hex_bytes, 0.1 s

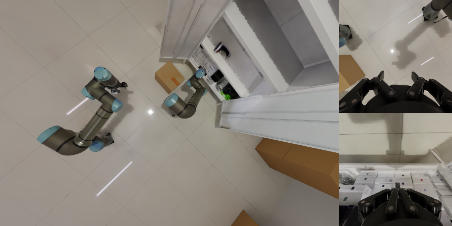R 601 1015 500, 53 70 48, -68 0 74, 0. L -269 902 218, 0 100 0, -99 0 -16, 88. Camera 1301, 19 98 0, 98 -19 0

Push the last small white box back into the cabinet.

8227B97F87FB7E7808FF3800800800800800800003
